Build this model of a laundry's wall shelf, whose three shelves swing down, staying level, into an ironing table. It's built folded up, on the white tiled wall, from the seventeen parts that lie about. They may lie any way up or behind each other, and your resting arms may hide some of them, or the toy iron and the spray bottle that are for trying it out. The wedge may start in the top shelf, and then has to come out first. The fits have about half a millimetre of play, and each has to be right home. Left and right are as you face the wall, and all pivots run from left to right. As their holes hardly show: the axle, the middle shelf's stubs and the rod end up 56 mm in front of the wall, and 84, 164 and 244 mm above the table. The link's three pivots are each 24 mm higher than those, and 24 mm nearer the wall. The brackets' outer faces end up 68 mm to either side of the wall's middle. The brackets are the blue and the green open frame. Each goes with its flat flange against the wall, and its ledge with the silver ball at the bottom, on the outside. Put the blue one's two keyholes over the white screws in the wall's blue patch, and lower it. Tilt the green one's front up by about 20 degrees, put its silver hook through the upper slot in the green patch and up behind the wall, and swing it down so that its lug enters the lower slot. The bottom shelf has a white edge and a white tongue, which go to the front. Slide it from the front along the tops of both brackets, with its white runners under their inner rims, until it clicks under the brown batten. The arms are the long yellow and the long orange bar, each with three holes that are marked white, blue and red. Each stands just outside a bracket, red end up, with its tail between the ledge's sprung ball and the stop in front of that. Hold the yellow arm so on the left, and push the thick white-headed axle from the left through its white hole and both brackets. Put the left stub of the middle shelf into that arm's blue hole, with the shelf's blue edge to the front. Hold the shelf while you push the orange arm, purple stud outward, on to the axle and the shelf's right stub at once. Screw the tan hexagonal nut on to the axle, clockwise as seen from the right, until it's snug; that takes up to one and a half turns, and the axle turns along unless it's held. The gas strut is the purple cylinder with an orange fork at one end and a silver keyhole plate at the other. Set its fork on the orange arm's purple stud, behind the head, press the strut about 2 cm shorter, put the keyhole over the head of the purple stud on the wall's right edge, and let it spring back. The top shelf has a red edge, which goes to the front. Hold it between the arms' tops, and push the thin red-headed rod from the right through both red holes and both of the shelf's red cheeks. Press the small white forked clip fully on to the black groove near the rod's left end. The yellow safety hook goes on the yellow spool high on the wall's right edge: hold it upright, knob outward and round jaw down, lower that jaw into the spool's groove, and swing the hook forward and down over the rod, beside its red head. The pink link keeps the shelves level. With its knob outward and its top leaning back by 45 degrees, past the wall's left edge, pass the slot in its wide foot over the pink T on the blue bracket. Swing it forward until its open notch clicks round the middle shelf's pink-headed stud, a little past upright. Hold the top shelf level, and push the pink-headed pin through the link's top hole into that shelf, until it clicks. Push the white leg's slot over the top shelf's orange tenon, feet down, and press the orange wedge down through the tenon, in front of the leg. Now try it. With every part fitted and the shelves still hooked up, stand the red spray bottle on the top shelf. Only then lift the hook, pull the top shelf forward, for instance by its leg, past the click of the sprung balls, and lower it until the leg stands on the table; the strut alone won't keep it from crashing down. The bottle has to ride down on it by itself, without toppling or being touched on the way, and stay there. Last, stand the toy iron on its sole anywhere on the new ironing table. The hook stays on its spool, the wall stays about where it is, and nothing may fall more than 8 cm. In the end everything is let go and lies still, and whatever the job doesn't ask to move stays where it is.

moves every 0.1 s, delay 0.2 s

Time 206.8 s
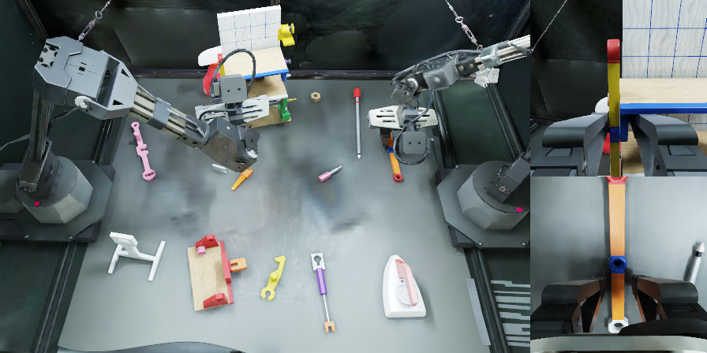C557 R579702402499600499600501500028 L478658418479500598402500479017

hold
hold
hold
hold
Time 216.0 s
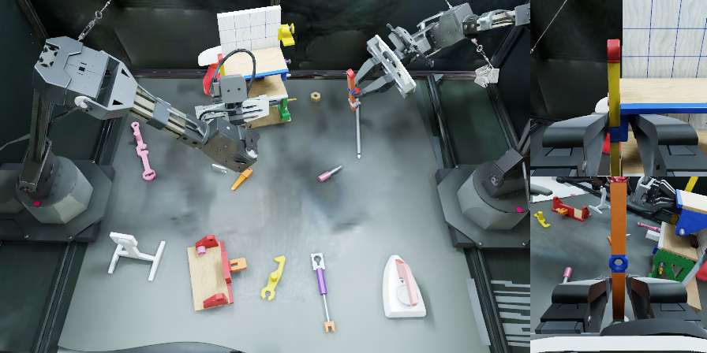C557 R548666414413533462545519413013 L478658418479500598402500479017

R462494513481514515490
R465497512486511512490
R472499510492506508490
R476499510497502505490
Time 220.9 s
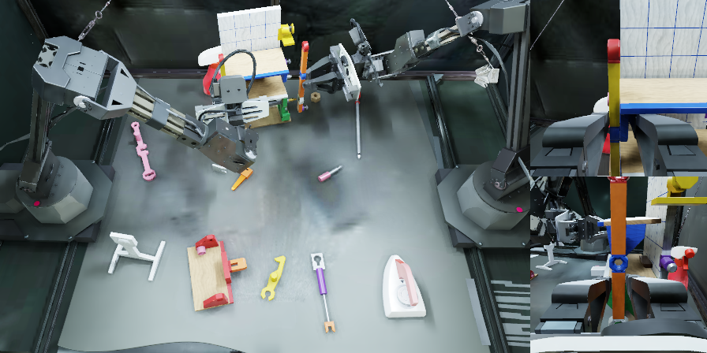C557 R521666424402500479521500402014 L478658418481500598402500481017

R494499499
R494499499
R494500499
R493500500
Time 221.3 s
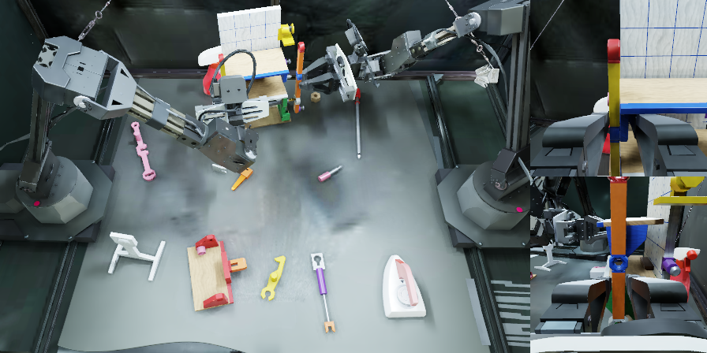C557 R519666424402500479521501402014 L478658418481500598402500481017

R495499500
R497499500
hold
hold
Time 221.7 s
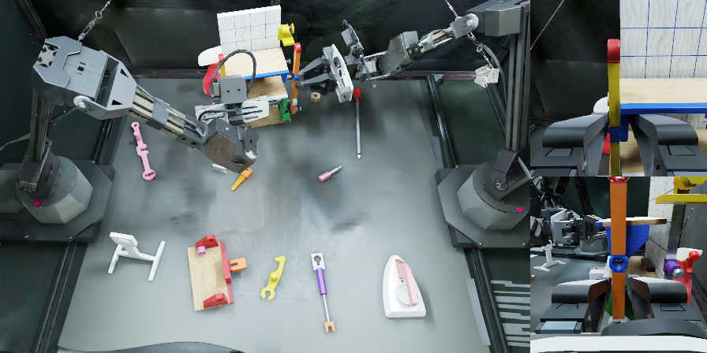C557 R517666423402500479521501402014 L478658418481500598402500481017

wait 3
R499499500
R498498499
R497499499
R497499499
R497499499
R497500500
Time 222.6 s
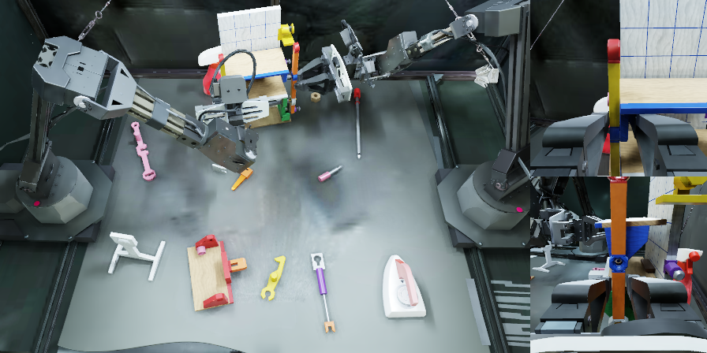C557 R516666423402500480520501402014 L478658418481500598402500481017

R498500500
hold
hold
hold
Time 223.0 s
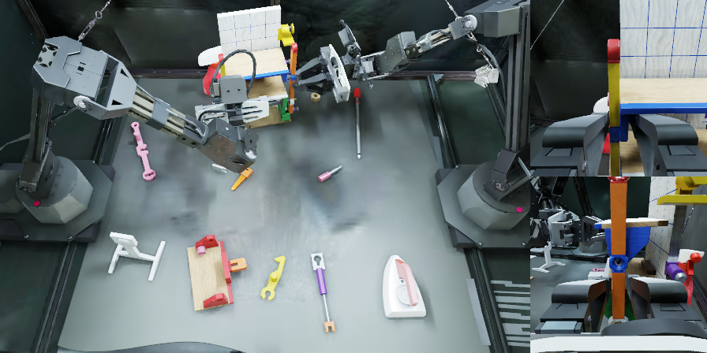C557 R515666423402500480520501402014 L478658418481500598402500481017

hold
R498500500
R496500499
R495500498
R494500498
R494499498
R493499498
R495499498
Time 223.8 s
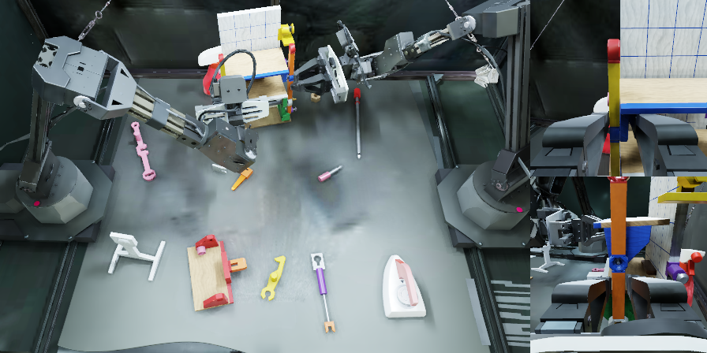C557 R514666423402500480520500402014 L478658418481500598402500481017

R497499499
R498499499
R498499499
R498499499
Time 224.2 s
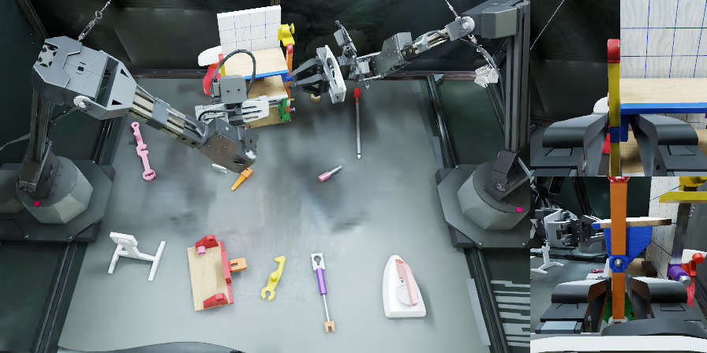C557 R513666422402500480520500402014 L478658418481500598402500481017

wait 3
R499499500500500500517 L500500500500500500517
R499499500500500500517 L500500500500500500517
R500500499500500500513 L500500500500500500514
R502501500
R503501501
R503501501
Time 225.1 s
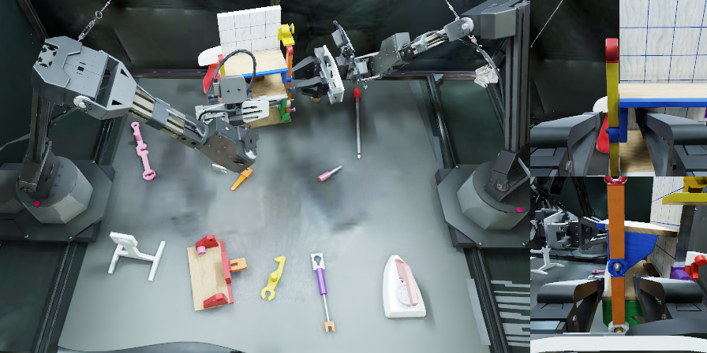C557 R512665422402500479521501402029 L478658418481500598402500481033

R503501501
R502501501
R502500501
R502500501
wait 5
R508499502 L502500491500500500513
R516500504 L504500482500500500513
R526499508 L506500473499501503507
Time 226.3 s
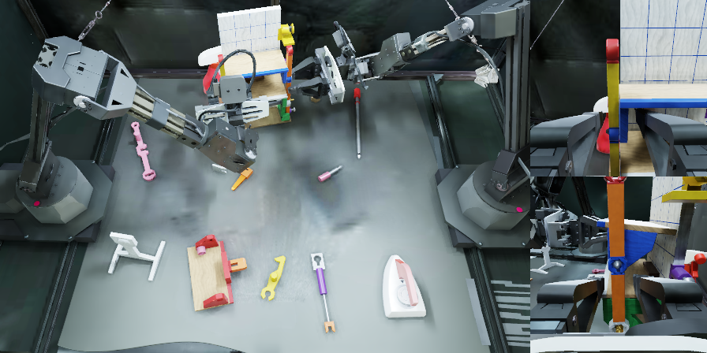C557 R512666422402500479521500402029 L478658418481500598402500481036

R532497509 L509501468499502506500
R532512508493500499500 L507502475497504515500
R529527506485500497500 L504503483496505524500
R515538501481500496500 L501505490495506530500
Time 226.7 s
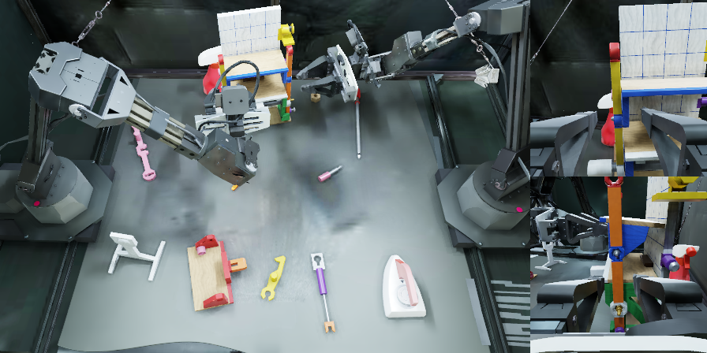C557 R521667424402500480520499402029 L479657410482500598402493482045

R502541498481500495500 L498505492496508533500
R488529494486500497500 L498504493496508533500
R479517492491499498500 L497503493497509533500
R475508490496499499500 L496503494498508533500
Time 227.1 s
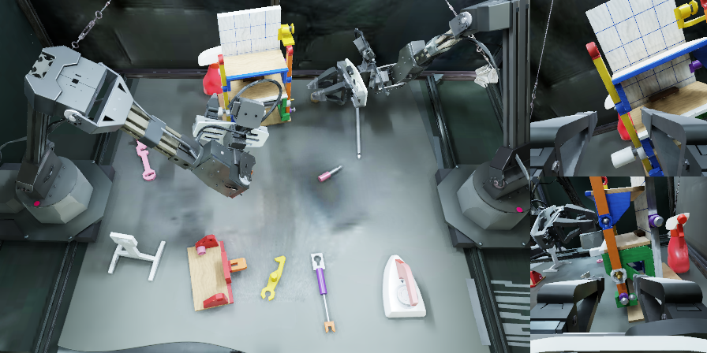C557 R527677426402500482518479404029 L479659406489499599411455490045

R477505491 L496503494498508533500
R485504494 L496503495499509534500
R491503497 L496503495499509533500
R495503498 L496504496500509533500
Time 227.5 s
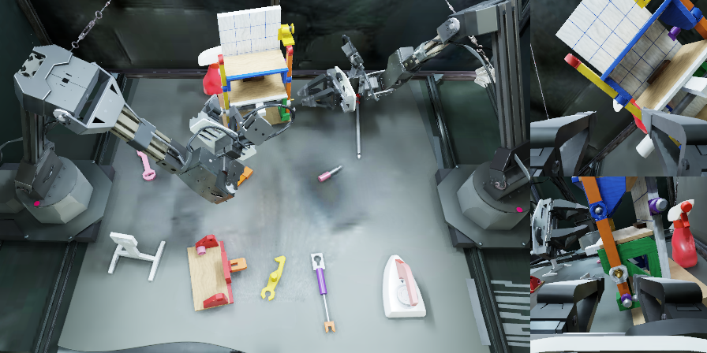C557 R521679424402500482518474405029 L478660404499499600439421499045

R496503498 L495505496500508533500
R496503498 L495505496501508533500
R496504497 L495505497502509533500
R496502497 L495505497502509533500
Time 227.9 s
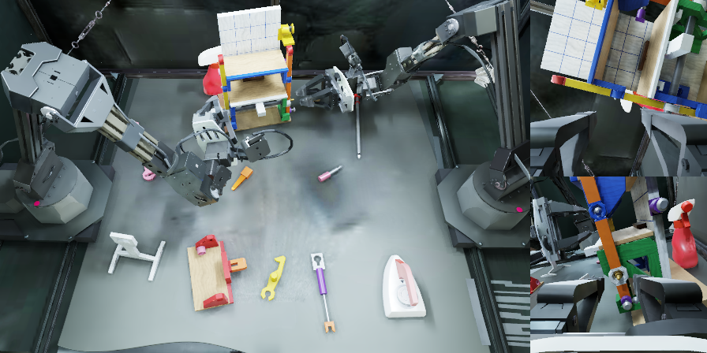C557 R520679424402500482517474405029 L476662403509501600480402502045

R498502497 L494506497503509533500
L494506497503509532500
L494506498504509533500
L494506498505509533500
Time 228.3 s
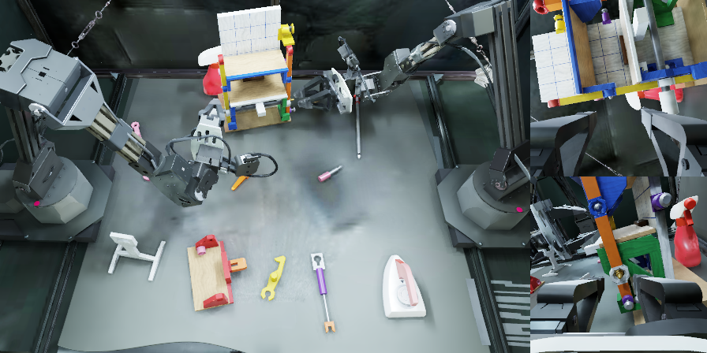C557 R519680424402500481518473405029 L474664402518503598523403498045

L495507498505510533500
L494507498505510532500
L494507499506510532500
L494508499507510532500
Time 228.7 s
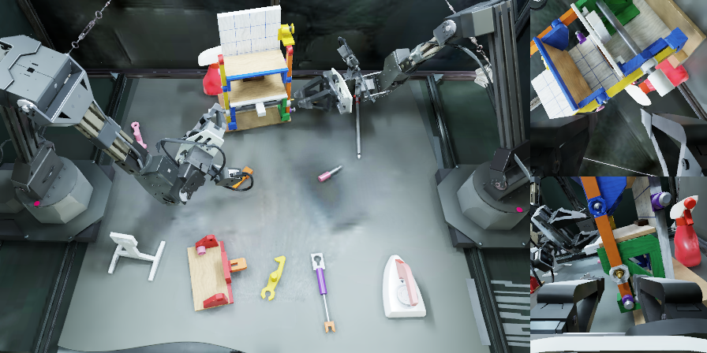C557 R519680424402500481518473405029 L472666402527506596561422487045

L494508500507510533500
L494508500507510533500
L493508501508510532500
L493509501508511532500
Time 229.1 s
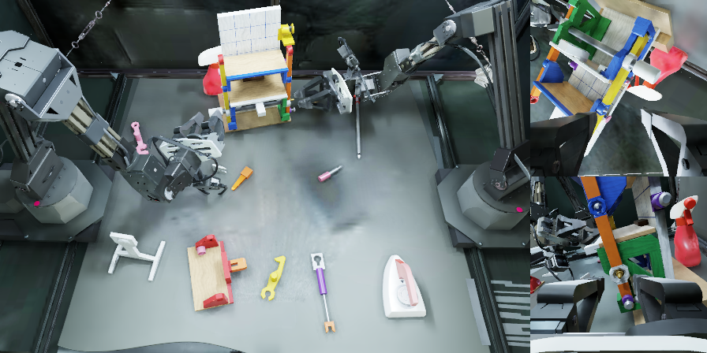C557 R519680424402500481518473405029 L471668402536510593585455472045

L492509503509511532500
L492509504509511532500
L492510504510511532500
L492511504511511532500
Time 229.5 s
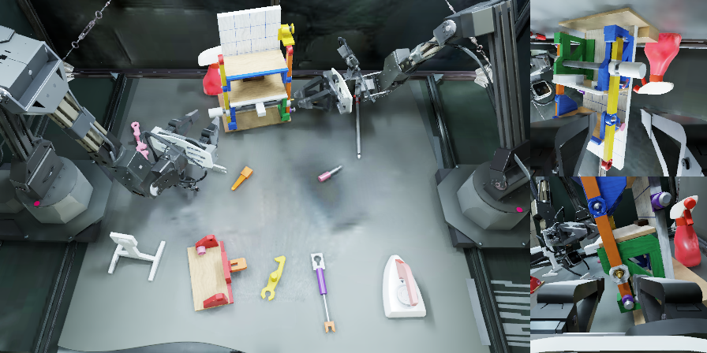C557 R519680424402500481518473405029 L469670401544515589590496456045

L492511504511512532500
L493510505511512532500
L494510505511512532500
L494511506512513532500
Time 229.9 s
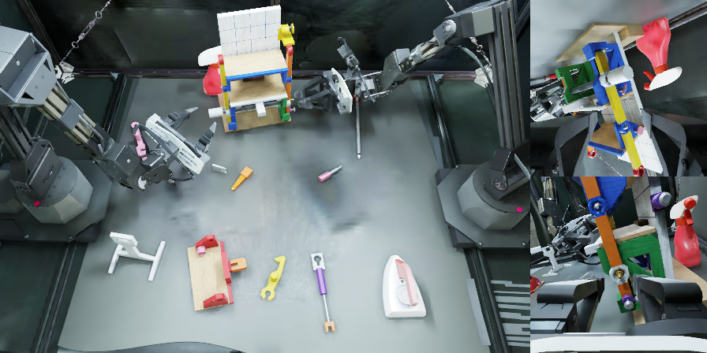C557 R519680424402500481518473405029 L468672402550521584576537446045

L494511506512514531500
L495511507512514531500
L497511508512514530500
L499511509510512526500
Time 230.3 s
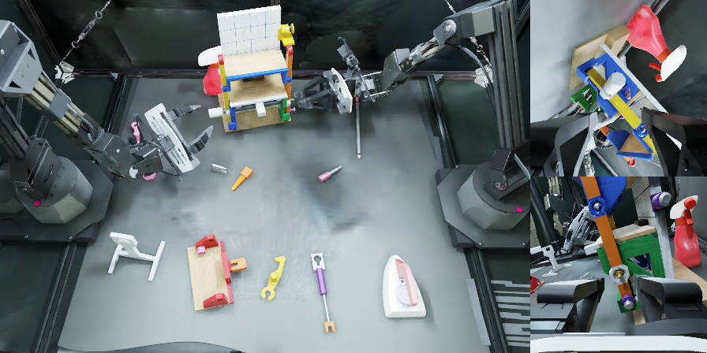C557 R519680424402500481518473405029 L467674404555527579545570444045

L501511510508510521500
L504511512505506513500
L507512515502502506500
L506510511500500503500
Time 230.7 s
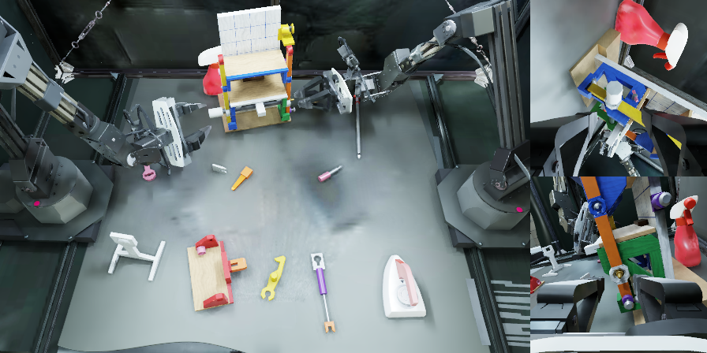C557 R519680424402500481518473405029 L467676406557533575517585450045

L504508506
L502506502
L501505502
L500505502
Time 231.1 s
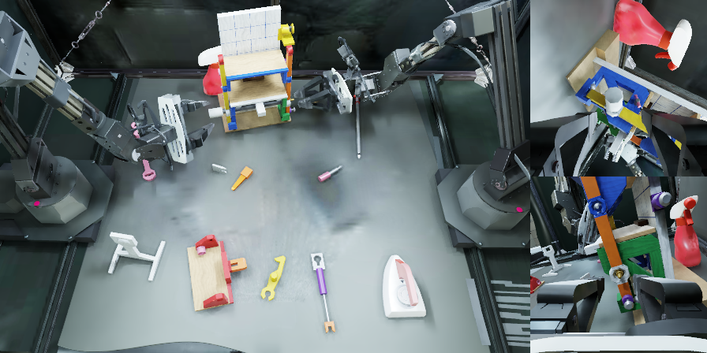C557 R519680424402500481518473405029 L469678409558534574512586451045

L500505502
L499504502
L500502501
hold
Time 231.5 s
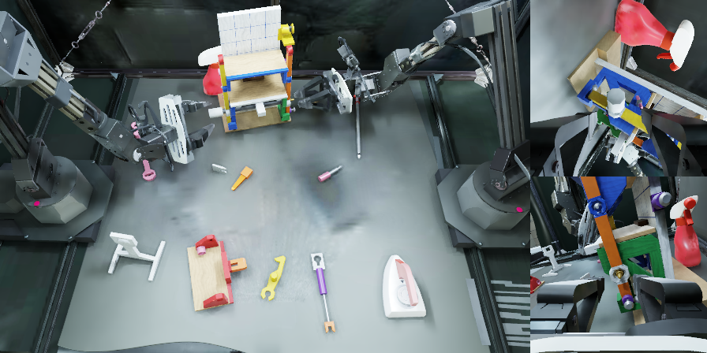C557 R519680424402500481518473405029 L469679410557535574511586451045

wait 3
L503503505
L505505509
L505504508
L506503506
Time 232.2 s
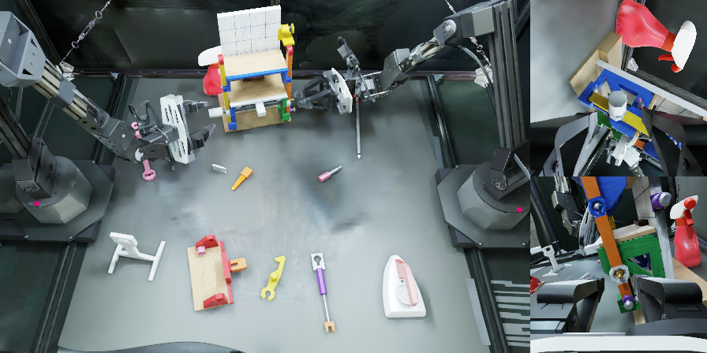C557 R519680424402500481518473405029 L470680411557535574511586451045

L506503505
L506503506
L505502505
L505502505
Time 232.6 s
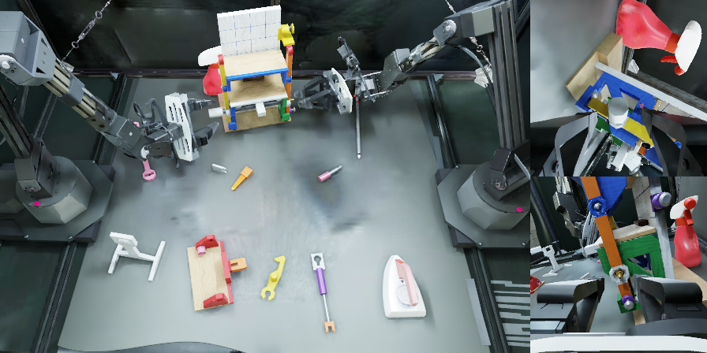C557 R519680424402500481518473405029 L471681413557535575511586451045

L505501505
L505502505
L503501503
L502499501
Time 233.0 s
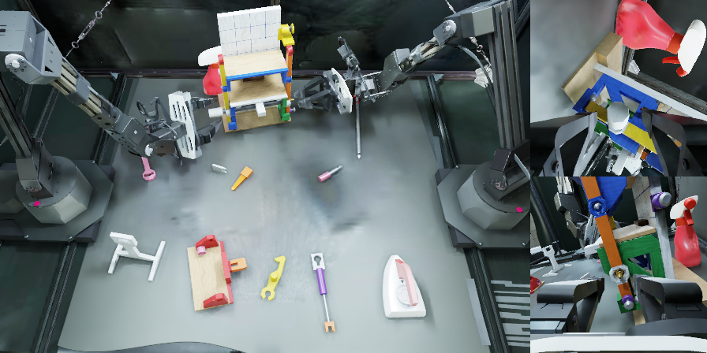C557 R519680424402500481518473405029 L473682416557535575511587451045

L502499500
hold
hold
L501499500500500500460
L500499500500500500460
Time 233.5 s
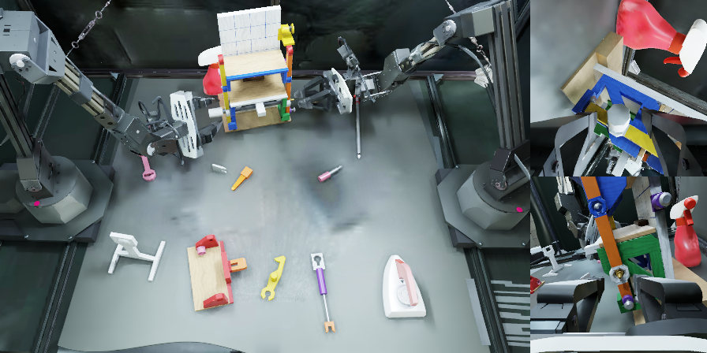C557 R519680424402500481518473405029 L473683416557535574511586451045

L500499500500500500469
L500499500500500500481
L500499500500500500481
L500499500500500500481
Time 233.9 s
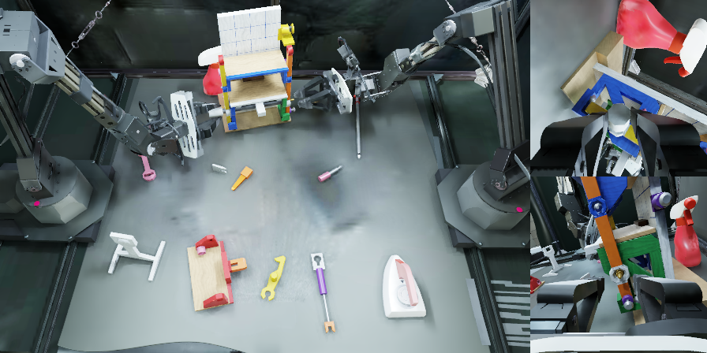C557 R519680424402500481518473405029 L473683416557535574511586451019

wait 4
R497499500500499500487
R495500500499499500487
R493500499499499500493
R492501498
R491500497
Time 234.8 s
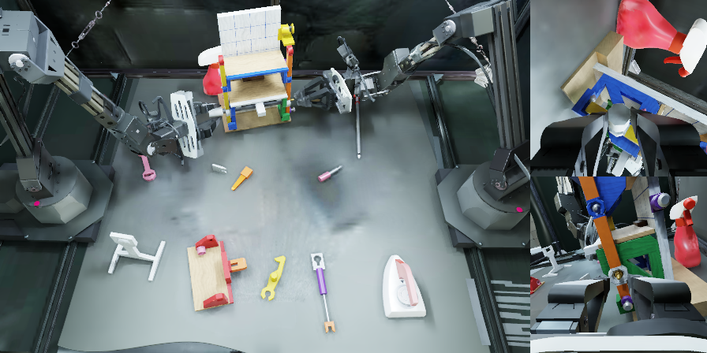C557 R519680424402500481518473405017 L473682416557536574511586450019

R491500497
R492499498 L502499500
R492500498 L502500500
R494499499 L504500501
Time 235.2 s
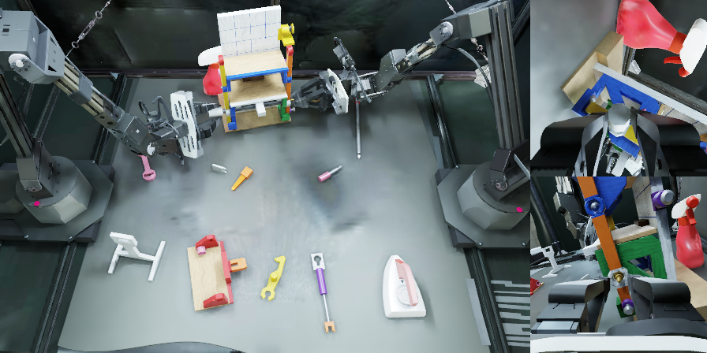C557 R516680423402500481519473406017 L473682416557536574511586451019

R496500499 L505500501
R497500499 L506500501
R500500500 L500500500
R500500500
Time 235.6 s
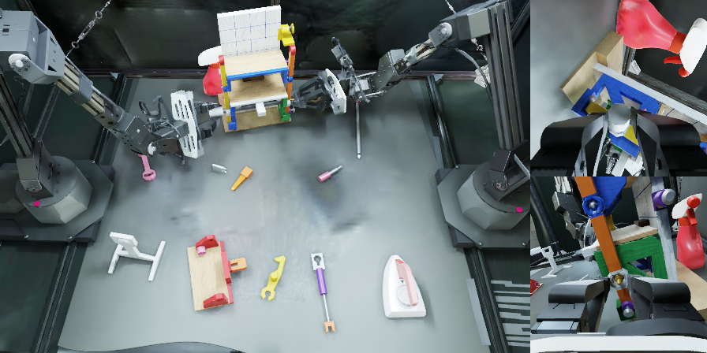C557 R516680423402500481518473406017 L474682416556536574511586450019

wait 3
R498499500
R497499499
R495500499
R494500498
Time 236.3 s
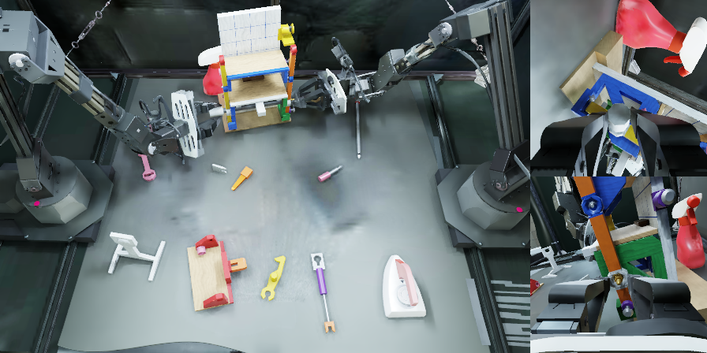C557 R516680423402500481519472406017 L474682416557536574510586451019

R494500498
R495500497
R495500497
R495500497
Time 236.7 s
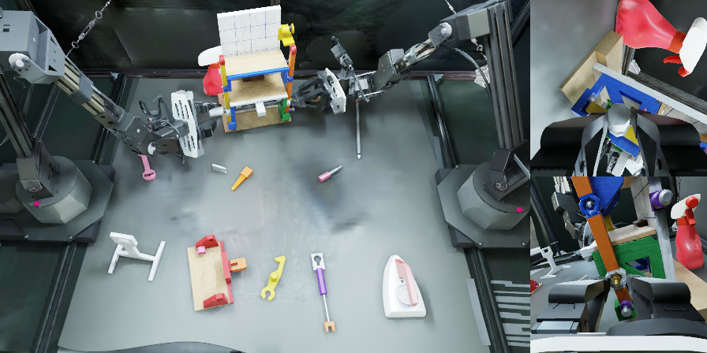C557 R515680424402500481518472406017 L474682416557535574511586451019

R495500497
R497499497
R498500496
R498500497
